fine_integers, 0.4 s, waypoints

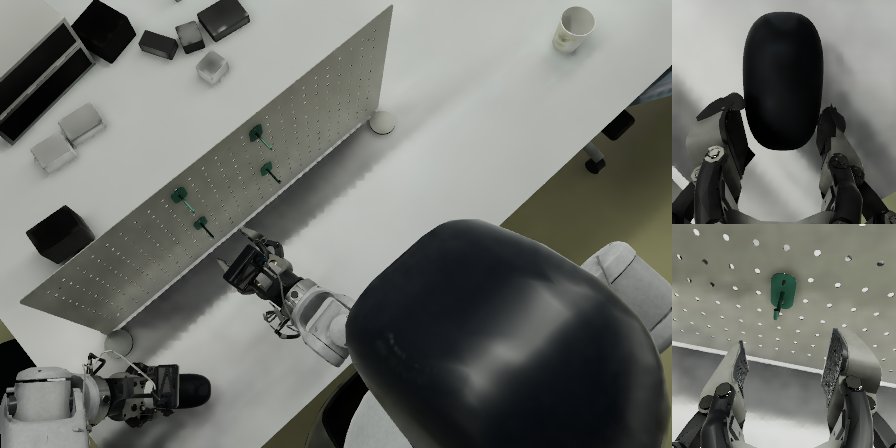R 471 31 169, 97 14 -18, 16 -98 11, 61. L 377 291 72, -28 -45 -85, -77 63 -8, 53. Camera 140 91 1248, 21 -20 -96, -68 -73 0
47109,3116,16935,-23753,-3025,-20017,6096,37663,29058,7247,11059,-24023,4141,5279

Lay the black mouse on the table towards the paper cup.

44367,-1399,18028,-21842,-9649,-19438,8930,37935,19770,10473,12522,-23729,7645,3809
